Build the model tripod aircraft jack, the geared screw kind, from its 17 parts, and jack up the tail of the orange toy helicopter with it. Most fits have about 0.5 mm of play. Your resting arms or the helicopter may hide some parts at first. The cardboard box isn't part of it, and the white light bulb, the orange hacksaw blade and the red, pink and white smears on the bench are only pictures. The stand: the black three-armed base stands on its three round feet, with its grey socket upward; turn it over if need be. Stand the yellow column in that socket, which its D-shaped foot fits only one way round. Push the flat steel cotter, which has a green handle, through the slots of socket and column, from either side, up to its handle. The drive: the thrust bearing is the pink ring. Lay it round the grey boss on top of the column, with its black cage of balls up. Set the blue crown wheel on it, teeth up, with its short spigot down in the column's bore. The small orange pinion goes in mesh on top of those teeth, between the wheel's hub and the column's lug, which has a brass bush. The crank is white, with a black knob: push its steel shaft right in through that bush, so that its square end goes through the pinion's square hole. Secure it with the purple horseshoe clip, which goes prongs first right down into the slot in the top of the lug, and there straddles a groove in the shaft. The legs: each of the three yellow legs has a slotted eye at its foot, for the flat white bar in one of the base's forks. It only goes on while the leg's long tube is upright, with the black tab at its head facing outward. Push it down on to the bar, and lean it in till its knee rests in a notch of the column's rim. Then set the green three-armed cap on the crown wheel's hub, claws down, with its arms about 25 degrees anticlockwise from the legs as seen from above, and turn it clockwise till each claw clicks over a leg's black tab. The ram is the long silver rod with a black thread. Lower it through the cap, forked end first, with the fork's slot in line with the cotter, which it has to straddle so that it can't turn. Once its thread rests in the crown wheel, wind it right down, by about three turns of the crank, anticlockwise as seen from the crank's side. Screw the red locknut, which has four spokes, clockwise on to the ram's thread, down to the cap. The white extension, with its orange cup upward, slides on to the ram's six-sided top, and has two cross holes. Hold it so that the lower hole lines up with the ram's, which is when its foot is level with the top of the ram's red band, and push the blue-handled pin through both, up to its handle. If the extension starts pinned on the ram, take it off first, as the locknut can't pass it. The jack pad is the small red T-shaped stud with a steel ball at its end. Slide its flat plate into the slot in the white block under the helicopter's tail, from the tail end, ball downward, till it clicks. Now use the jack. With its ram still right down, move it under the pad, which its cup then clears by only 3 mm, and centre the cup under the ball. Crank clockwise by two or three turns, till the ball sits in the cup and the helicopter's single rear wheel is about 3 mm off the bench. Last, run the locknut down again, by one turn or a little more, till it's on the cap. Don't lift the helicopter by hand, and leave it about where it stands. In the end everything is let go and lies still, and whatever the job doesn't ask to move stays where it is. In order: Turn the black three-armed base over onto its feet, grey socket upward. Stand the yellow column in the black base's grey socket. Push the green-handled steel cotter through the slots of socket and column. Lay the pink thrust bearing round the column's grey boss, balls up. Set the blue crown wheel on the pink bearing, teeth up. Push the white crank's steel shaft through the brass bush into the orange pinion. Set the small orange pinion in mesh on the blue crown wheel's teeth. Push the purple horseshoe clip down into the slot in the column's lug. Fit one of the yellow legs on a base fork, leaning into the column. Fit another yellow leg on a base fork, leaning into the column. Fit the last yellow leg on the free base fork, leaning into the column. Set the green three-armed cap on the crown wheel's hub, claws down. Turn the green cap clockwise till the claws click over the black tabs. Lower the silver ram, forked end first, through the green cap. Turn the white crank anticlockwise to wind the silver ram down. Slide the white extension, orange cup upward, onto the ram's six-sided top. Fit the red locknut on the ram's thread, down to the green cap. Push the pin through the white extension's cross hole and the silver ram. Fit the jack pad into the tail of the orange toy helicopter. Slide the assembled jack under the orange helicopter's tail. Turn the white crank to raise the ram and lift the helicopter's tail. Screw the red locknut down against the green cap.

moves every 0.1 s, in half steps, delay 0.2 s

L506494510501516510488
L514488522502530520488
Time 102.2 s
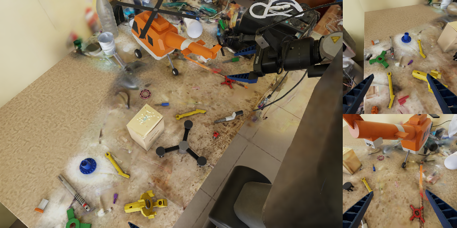C561 R552642375422555530535498594101e643588300 L463647245447556564577500564101e561592188

L522486531502544530473e467484460
L529482539505556536479e456492462
L529484539503558537471
L526480541505558539480
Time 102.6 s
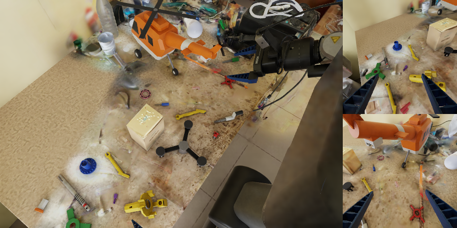C561 R552642375422555530535498594101e643588300 L465644250453547575587512547082e559590184

L523480541506558540489
L522482540505558541500
L522486540506556543500
L523488541507556544500
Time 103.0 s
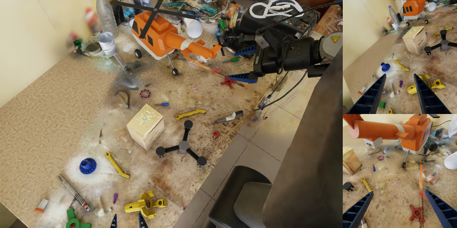C561 R552642375422555530535498594101e643588300 L472640258479535591592538507053e548593182

L526492541509556543500
L526494541509556543500
L525498540510556545500e412498503
L525500540510554547500e409492500
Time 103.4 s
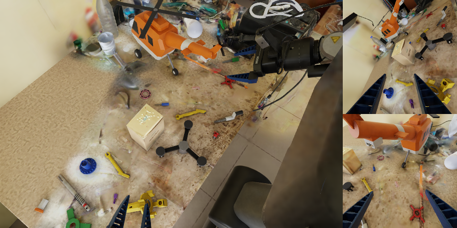C561 R552642375422555530535498594101e643588300 L478638267511528595567569472053e531598183

L525504537509554546500
L528504537511554546500
L523506538513554548500
L525508537513554548500e422486524
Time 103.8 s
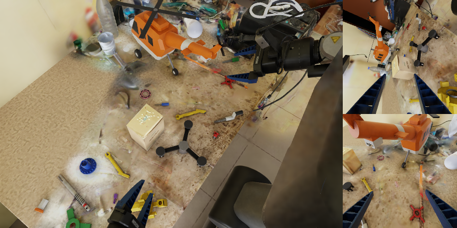C561 R552642375422555530535498594101e643588300 L483638274535529589531586459053e517598185

L522510537513554548500e421478522
L524514533510554547500
L525516534513554548500
L523514535513554548500
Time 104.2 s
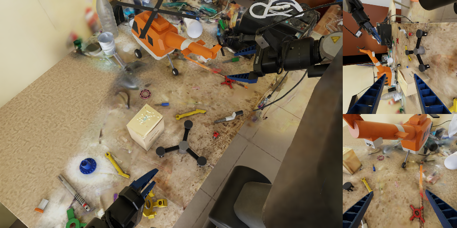C561 R552642375422555530535498594101e643588300 L489640282557539572477592467053e500596192

L525516537511554546500e438478542
L526518538513556548500e435472541
L524522533511558546500
L525522534510558545500
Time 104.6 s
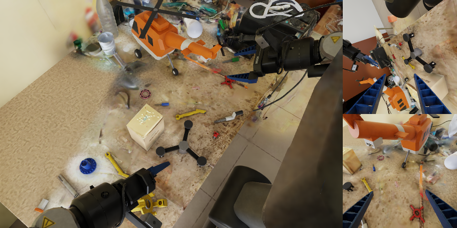C561 R552642375422555530535498594101e643588300 L494644289565555552439579492053e490594201

L526524538510558545500
L526526538510558545500e455474564
L526528538507558544500e455468567
L521534532506560546500
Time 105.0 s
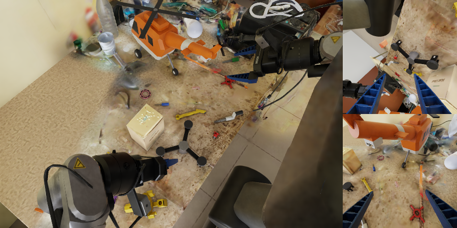C561 R552642375422555530535498594101e643588300 L498649296561573530421555527053e481592213

L525536537507562544500
L525536537504562544500e482478588
L525538537503560543500e484470594
L522540537502562544500
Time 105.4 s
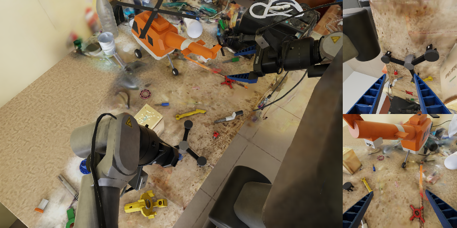C561 R552642375422555530535498594101e643588300 L502657303543590511426527562053e476588228

L523542535502562544500
L523540535503560543500
L518532527501548534500e514472579
L513524521501536526500e507464568
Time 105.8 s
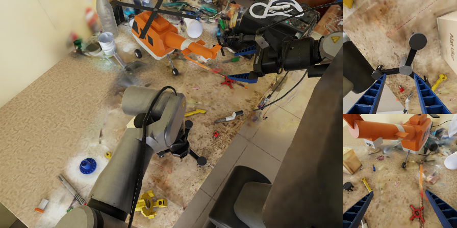C561 R552642375422555530535498594101e643588300 L507665310515599501455506589053e476584246

L499512511500518516500
L500504503500506506500
hold
hold
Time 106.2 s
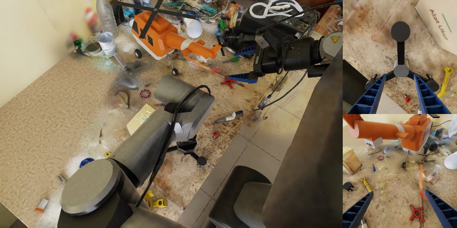C561 R552642375422555530535498594101e643588300 L509669313500600500474500596053e478580257

hold
L499520501
L500538503
L503540500
L504532499e504496510
L501524499e499490511
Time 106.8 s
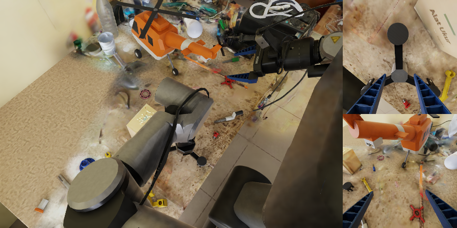C561 R552642375422555530535498594101e643588300 L508673314499600500474500597053e480581258

L499518499
L500510500500498500460
L503504500501500499460
L503502500501500499461
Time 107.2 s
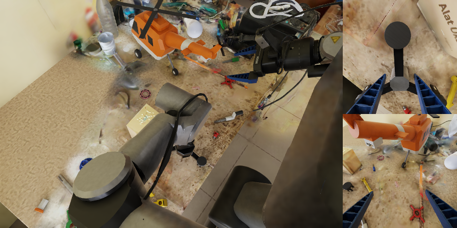C561 R552642375422555530535498594101e643588300 L508677314499600500474500596047e480581259

L503502500501500499468
L503502500500500500467
L503502500500500500467
hold
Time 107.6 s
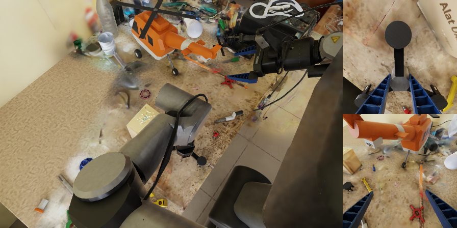C561 R552642375422555530535498594101e643588300 L508678314499600500474500596034e480581259

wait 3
L503484500
L501466499
L501442499496488493490
L503430500491474487490
L510440496486458478490e480462504
L515456492482446471490e482470500
